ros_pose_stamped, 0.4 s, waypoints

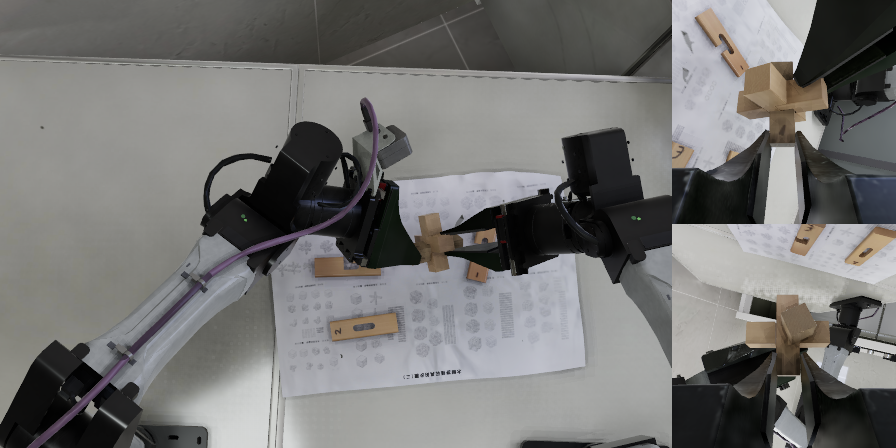R 278 -96 166, 2 67 -74, -95 -21 -22, 19. L 267 -40 154, 0 -90 -43, -53 -36 77, 19. Camera 146 42 1028, 17 1 -99, 4 -100 0
right_pose: {position: {x: 0.2777, y: -0.0963, z: 0.1661}, orientation: {x: -0.751, y: 0.553, z: 0.203, w: 0.298}}
right_gripper: {position: 0.0189}
left_pose: {position: {x: 0.2667, y: -0.0401, z: 0.1545}, orientation: {x: 0.813, y: -0.233, z: 0.146, w: 0.513}}
left_gripper: {position: 0.0186}

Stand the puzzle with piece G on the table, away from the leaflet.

right_pose: {position: {x: 0.2755, y: -0.0939, z: 0.1693}, orientation: {x: -0.749, y: 0.557, z: 0.250, w: 0.257}}
right_gripper: {position: 0.0000}
left_pose: {position: {x: 0.2618, y: -0.0341, z: 0.1573}, orientation: {x: 0.788, y: -0.368, z: 0.248, w: 0.427}}
left_gripper: {position: 0.0000}
